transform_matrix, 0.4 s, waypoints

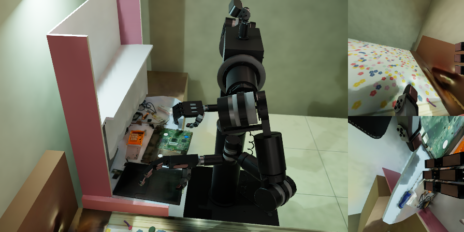R 312 -282 37, 39 69 -61, 89 -46 5, 59, tips -27 91 162, -21 149 175, -30 173 153, -27 193 126. L 274 492 222, 54 2 -84, -54 -76 -36, 122, tips -34 -91 164, 70 -223 214, 65 -250 188, 62 -267 155. Camera 117 1550 1361, 12 -82 -56, -99 -14 0
right matrix: 0.245 0.888 0.390 0.312 0.558 -0.458 0.692 -0.282 0.793 0.048 -0.608 0.037; gripper: 0.059; thumb: -0.027 0.091 0.162; index: -0.021 0.149 0.175; middle: -0.030 0.173 0.153; ring: -0.027 0.193 0.126
left matrix: 0.649 -0.538 0.537 0.274 -0.647 -0.762 0.019 0.492 0.399 -0.360 -0.843 0.222; gripper: 0.122; thumb: -0.034 -0.091 0.164; index: 0.070 -0.223 0.214; middle: 0.065 -0.250 0.188; ring: 0.062 -0.267 0.155

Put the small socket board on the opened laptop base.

right matrix: 0.156 0.900 0.407 0.317 0.546 -0.422 0.724 -0.283 0.823 0.110 -0.557 0.033; gripper: 0.058; thumb: -0.028 0.090 0.162
left index: 0.069 -0.223 0.214
